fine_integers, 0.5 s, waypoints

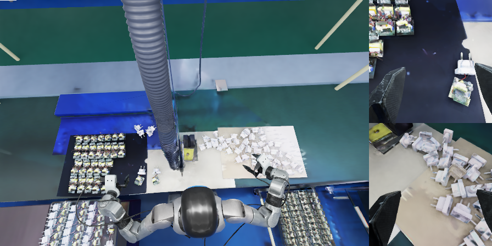R 215 -305 167, 60 53 -60, 64 -76 -4, 77. L 174 382 136, 77 -11 -63, -8 -99 8, 68. Camera 67 52 1064, 39 -3 -92, -6 -100 0
21482,-30515,16694,-23975,-8451,-11722,7674,17350,38156,13570,27419,-514,13041,6835

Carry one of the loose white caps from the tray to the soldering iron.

20031,-25398,15268,-22221,-10816,-10992,7092,11863,41560,10801,29098,5183,12925,5710
